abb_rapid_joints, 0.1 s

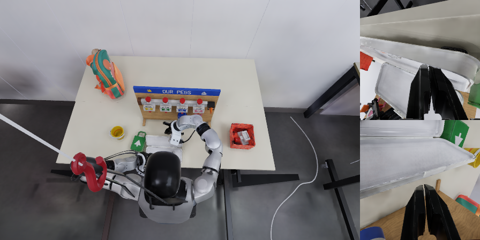R joints -92 -33 75 40 -10 -55 43, 313 38 98, 1 57 -82, 0 82 57, 0. L joints -53 90 -92 -38 86 6 -12, 210 105 17, 50 -53 -69, 40 84 -37, 0. Camera -107 -45 1069, 46 1 -89, 4 -100 1
T_ROB_R: MoveAbsJ [-92.3,-33.1,75.3,40.4,-10.0,-54.5,43.2], vmax, fine, tool0;
T_ROB_R: g_MoveTo 0.0;
T_ROB_L: MoveAbsJ [-52.6,90.1,-91.6,-38.1,86.3,6.5,-11.9], vmax, fine, tool0;
T_ROB_L: g_MoveTo 0.0;

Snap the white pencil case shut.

T_ROB_R: MoveAbsJ [-91.0,-38.3,74.8,26.1,-8.0,-45.8,45.3], vmax, fine, tool0;
T_ROB_L: MoveAbsJ [-52.6,90.0,-91.6,-38.1,86.3,6.6,-12.0], vmax, fine, tool0;
